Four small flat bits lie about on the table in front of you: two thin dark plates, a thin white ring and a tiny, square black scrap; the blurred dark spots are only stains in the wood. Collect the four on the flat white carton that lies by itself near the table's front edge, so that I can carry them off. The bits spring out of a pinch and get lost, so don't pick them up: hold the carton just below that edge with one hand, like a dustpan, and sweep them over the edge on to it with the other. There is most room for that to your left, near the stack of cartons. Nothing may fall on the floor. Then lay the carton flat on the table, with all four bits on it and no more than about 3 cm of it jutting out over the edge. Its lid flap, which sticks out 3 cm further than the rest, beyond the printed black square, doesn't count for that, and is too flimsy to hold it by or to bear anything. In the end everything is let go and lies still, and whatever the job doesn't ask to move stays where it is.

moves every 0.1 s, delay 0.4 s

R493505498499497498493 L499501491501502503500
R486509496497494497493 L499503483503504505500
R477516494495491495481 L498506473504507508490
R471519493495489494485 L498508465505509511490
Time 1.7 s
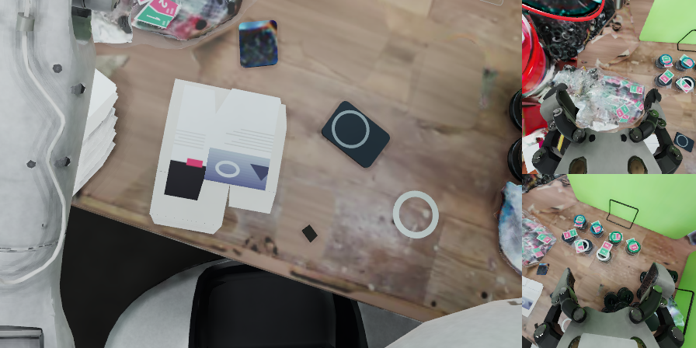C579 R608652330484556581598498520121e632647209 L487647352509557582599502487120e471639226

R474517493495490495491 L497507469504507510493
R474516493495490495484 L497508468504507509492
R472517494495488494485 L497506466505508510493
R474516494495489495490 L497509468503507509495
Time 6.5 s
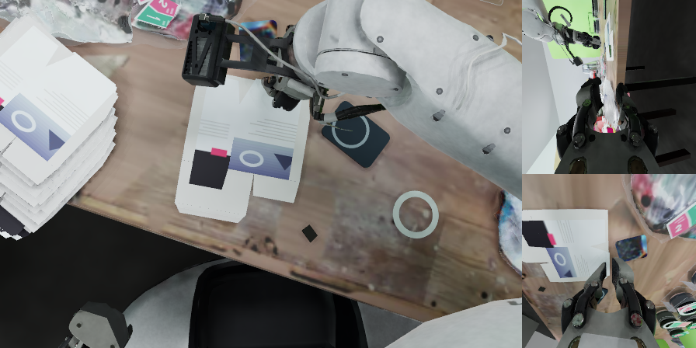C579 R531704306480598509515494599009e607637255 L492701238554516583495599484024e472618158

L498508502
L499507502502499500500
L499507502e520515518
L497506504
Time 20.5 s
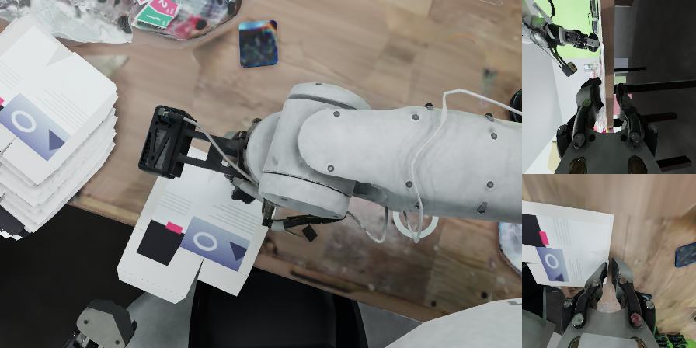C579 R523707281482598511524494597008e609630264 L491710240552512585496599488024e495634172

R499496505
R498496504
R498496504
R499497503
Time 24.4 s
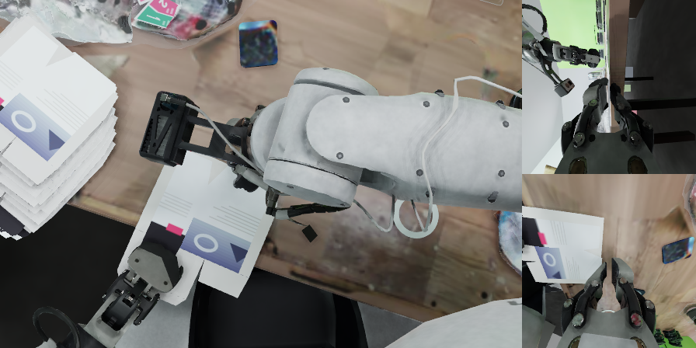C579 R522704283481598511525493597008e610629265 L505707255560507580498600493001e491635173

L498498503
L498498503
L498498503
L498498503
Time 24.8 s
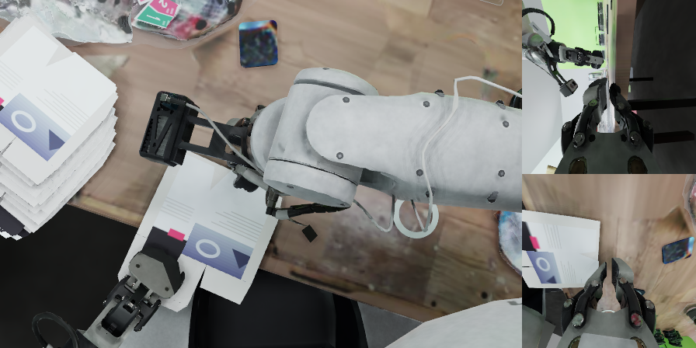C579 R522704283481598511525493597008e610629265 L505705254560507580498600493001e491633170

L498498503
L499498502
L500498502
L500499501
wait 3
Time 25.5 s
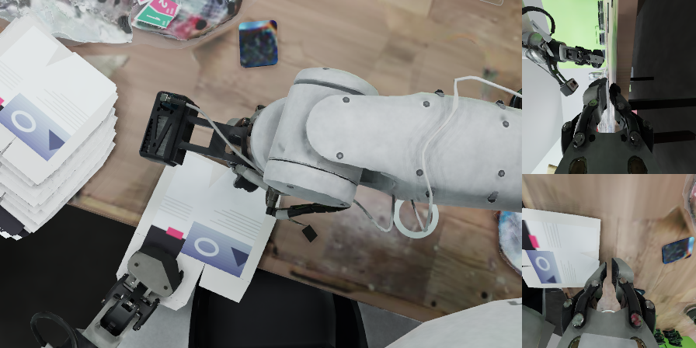C579 R522704283481598511525493597008e610629265 L504704255559507580498600494001e491633170

R508500494499499498500 L495499492499500500499
R516500488498497496500 L490498485498499501499
R523501481497494493500 L484498475496498502499
R526502478497493492500 L480497471495497502499
R527502478497493492500e511489510 L479497468495497502499
R517502486498495495500e506487512 L487498479497499501499
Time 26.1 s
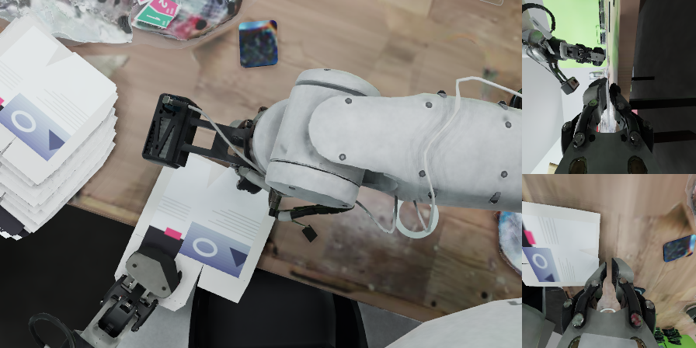C579 R527704281485598509522494597008e612628266 L502704251558508581497600492001e491631167

R518501489499495495500 L488498479497499501499
R523501483498494493500 L483497475497497502499
R528502478496493491500 L479497467495497502499
R517501485497495495500e502485512 L487498478497499501499
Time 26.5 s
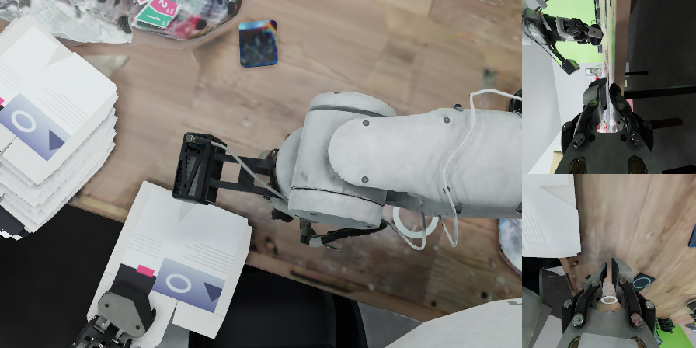C579 R535705274493600505514496599008e615626267 L496703242556513582496599487001e490626161

R519502485498495495500e501482515 L493511488498500501499
R527502484498492491500 L496523492
R527502480497492491500 L496525493499499500499
R518507486498495495500 L506521508
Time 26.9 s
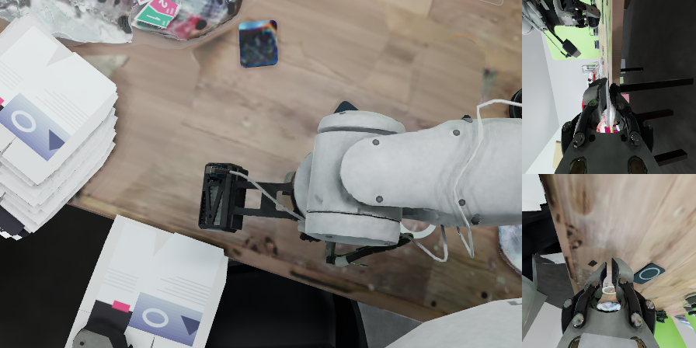C579 R543705267502600500507499600008e617623270 L490701232553518583495598482001e489624159

R512511490499497497500e496489508 L516518521
R508509493e493485511 L514510518
R505504501 L515506518
R502503502 L522506520501500500499
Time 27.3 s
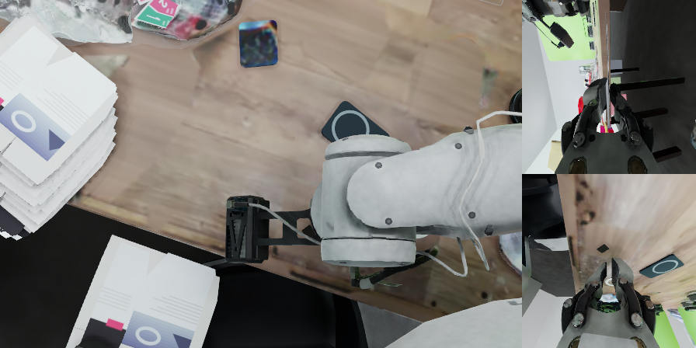C579 R552706262512599500498501600008e617619273 L490710230552520583494598480001e491628163

R501503499e494489507 L521503520
R501503498e492487508 L518503518
R502502501 L516503516
R502502501 L515502515e500502504
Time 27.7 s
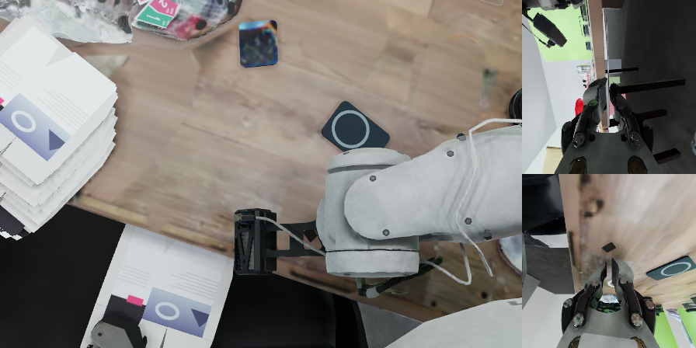C579 R554709261514599499497501600008e615616276 L497714238552519583494598481001e497632169

R502502501 L512502512501500499499e496501502
R502503501e494489506 L513502507
R502503501e492487507 L510503506
R502502502 L508502506
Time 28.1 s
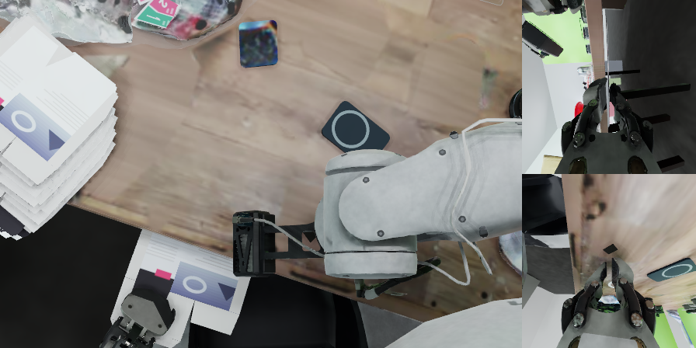C579 R554709260513599499496502600008e613612278 L503716246551518584495598482001e500634172

R502502501 L507501505
R502503501 L507501504
R502503501 L508502502
R502503501e495491504 L509502501
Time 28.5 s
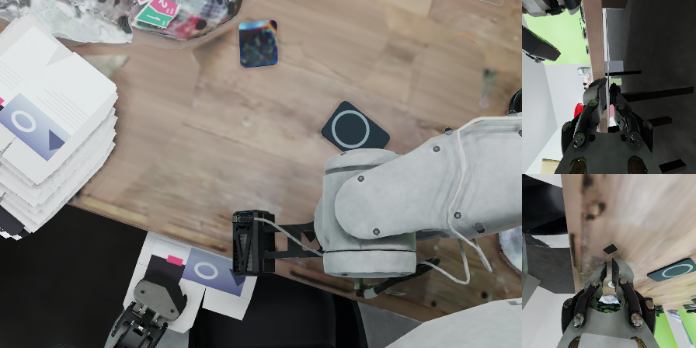C579 R554709260514599499496502600008e611610279 L506716248551517584495598483001e499634173

R502502501e494490505 L507501499
R502502501 L505501497
R502503501 L502500498
R502503501 L501500498
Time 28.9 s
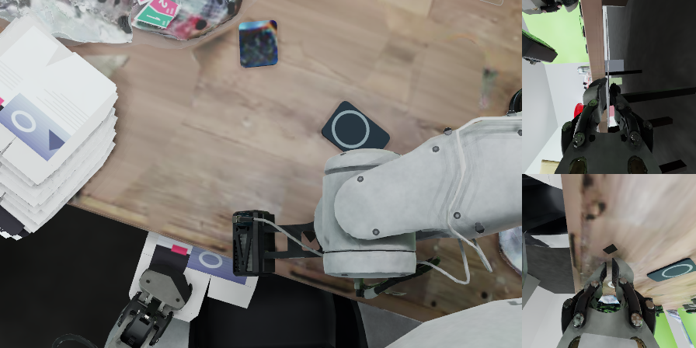C579 R554709260514599499497502600008e610609279 L508717251551517584495598483001e496634172

R502502501
R502502501
R502503501
R502503501
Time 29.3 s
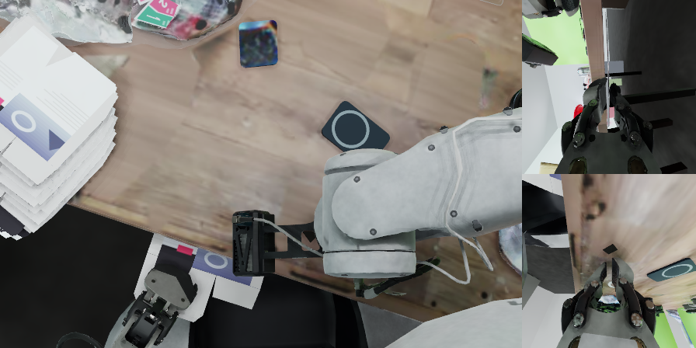C579 R554709260514599499496502600008e609607280 L508717250552517584495598483001e494634171

R502502501
R502502501
R502503501
R502503501
R502502501
R502502501
R502501501
R502499501
R500500500
R497500499
R491501498
R487501497e484497500
R484500497e482497500
R485500500
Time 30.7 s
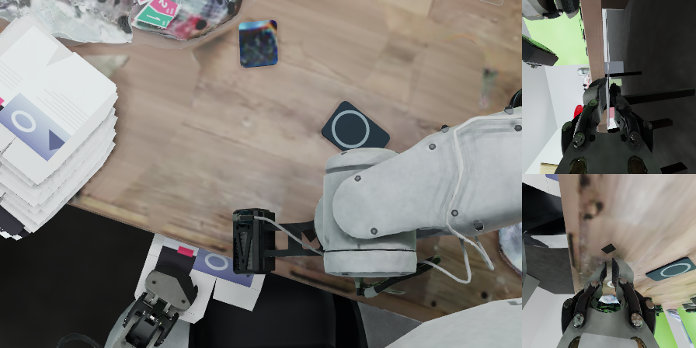C579 R553709261514599500496501600008e608607280 L509717250552517584495598483001e494634171

R485501499
R484501496
R483501496
R483501496
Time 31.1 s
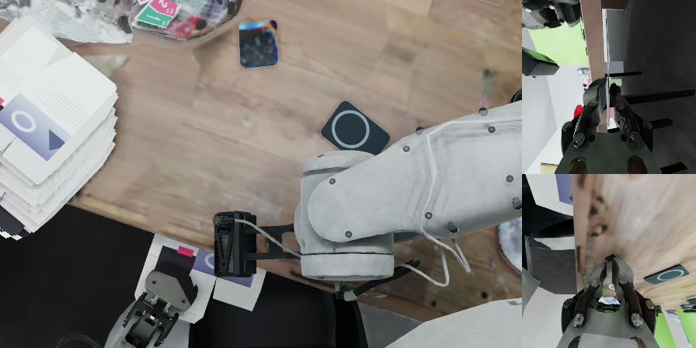C579 R547709260514599500496501600008e602607279 L509717250552517584495598483001e494634171

R483501496
R484501496
R484500496
R484500496
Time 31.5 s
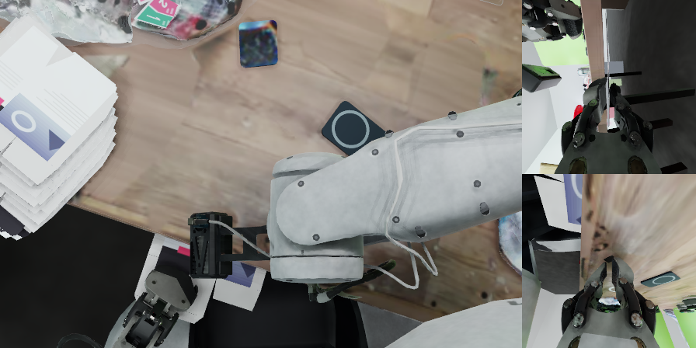C579 R541709259514599500496501600008e597608278 L509717250552517584495598483001e494634171

R483501496
R483501497
R483501496
R484501496
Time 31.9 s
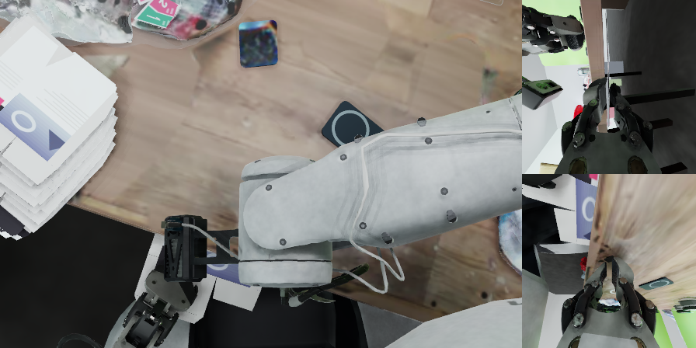C579 R534709258514599500496501600008e591609275 L509717250552517584495598483001e494634171

R484501496
R484501496
R483501495
R483501495
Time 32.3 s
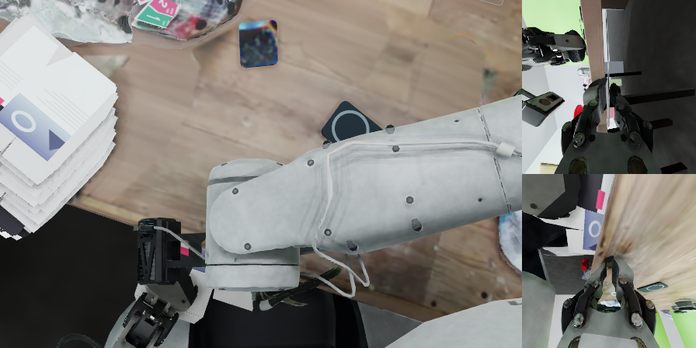C579 R527709257514599500496501600008e585610272 L509717250552517584495598483001e494634171

R484501494
R485501493
R485501492499500502500
R486501492499500503500e497508493
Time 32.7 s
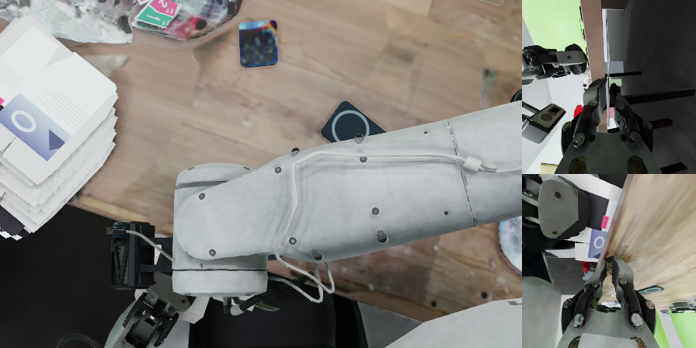C579 R521709256514599500496501600008e580611269 L509717250552517584495598483001e494634171

R490501494e499508494
R493501494499500502500
R501490498
R508480500
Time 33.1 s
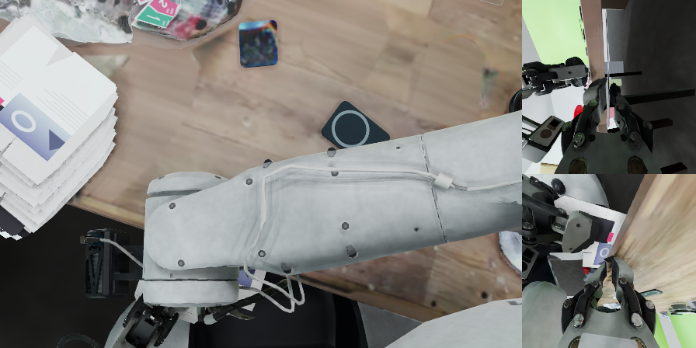C579 R515709254511599500496501600008e577612266 L509717250552517584495598483001e494634171

R521485505500498501535
R531496507500496501536
R538501508500496501524
R526501505500498501506
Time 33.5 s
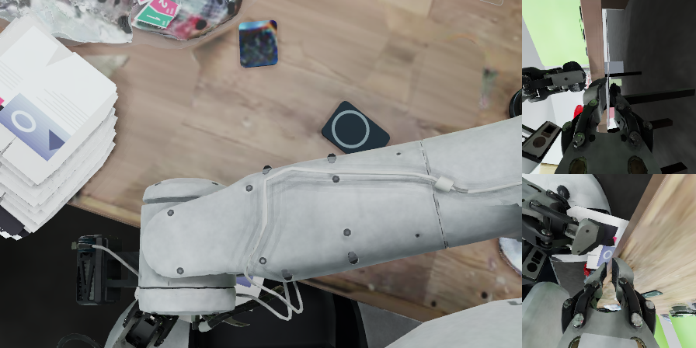C579 R516705253510600499495501600014e581612268 L509717250552517584495598483001e494634171

R526501505500498501500
R531501505499497501500
R539502508499496500500
R526501505
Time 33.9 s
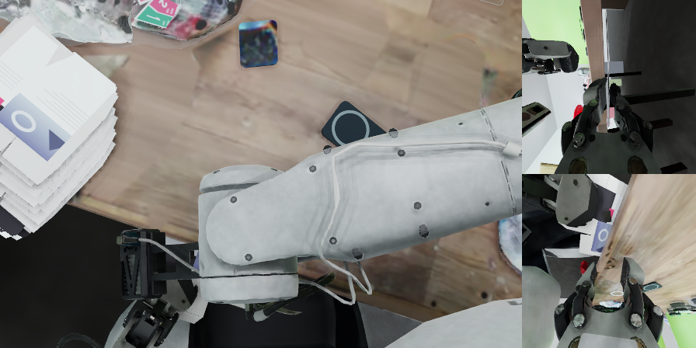C579 R527704256508600499492501600043e590609274 L509717250552517584495598483001e494634171

R526500504500498501500
R532500505500497502500
R540502507500497501500
R526501504
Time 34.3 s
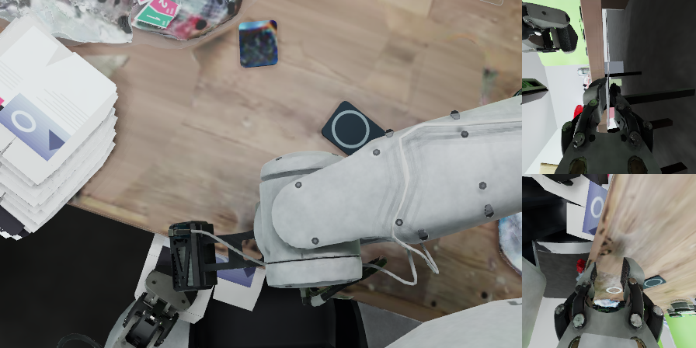C579 R538705259507600499488502599043e601607279 L509717250552517584495598483001e494634171

R526501503499497500500
R531501505499496501500
R540501507500497500500
R527500504
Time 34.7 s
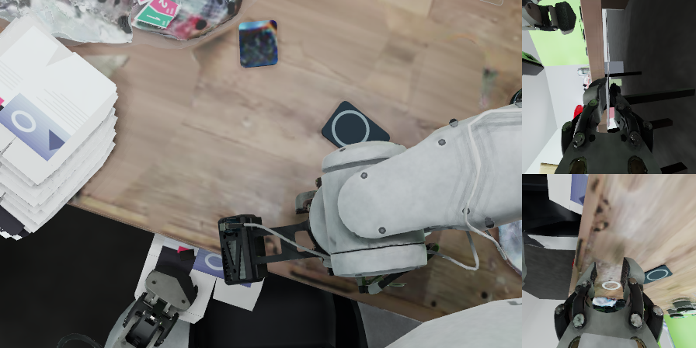C579 R551705262505600499484502599043e614603281 L509717250552517584495598483001e494634171

R526501503500498501500
R531501505499496502500
R540501506499497500500
R526500504
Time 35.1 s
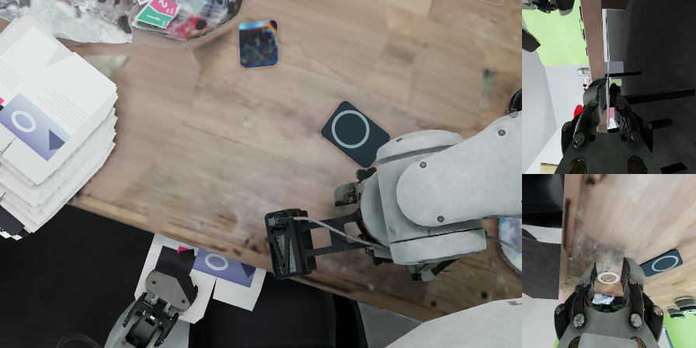C579 R561705265504600499480502598043e623600282 L509717250552517584495598483001e494634171

R526500503500498501500e525495493
R528501504500497502500e529495490
R531502503499498500500
R523501502
